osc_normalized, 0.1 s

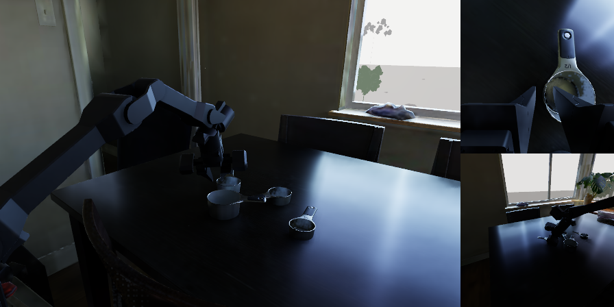R 599 154 43, 42 24 -87, 62 -78 8, 24. Camera -13 -424 405, 72 62 -32, 65 -76 0

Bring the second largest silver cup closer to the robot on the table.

[-0.001, 0.000, -0.016, 0.000, 0.000, 0.000, 0.45]
